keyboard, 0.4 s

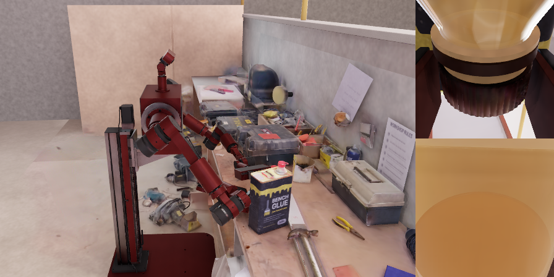R 250 865 1484, 96 29 3, 3 -1 -100, 52. L 253 726 1487, 34 -22 -91, 94 0 35, 35. Base. Head 0 40. Camera 901, 0 34 94, 100 0 0

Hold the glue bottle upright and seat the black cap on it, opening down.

R> x11 L> x12
